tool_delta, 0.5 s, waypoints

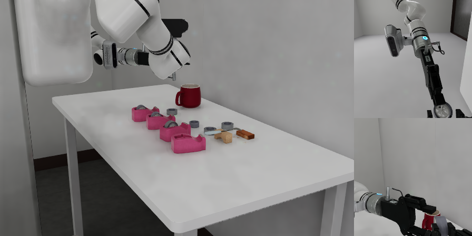R -5 193 1231, 2 17 98, 100 1 -2, 18. L -24 198 1267, 76 -3 -65, 0 100 -4, 46. Camera 440, 0 29 96, 100 0 0

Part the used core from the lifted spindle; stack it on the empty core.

R500500500500500500482 L502498513501501499455
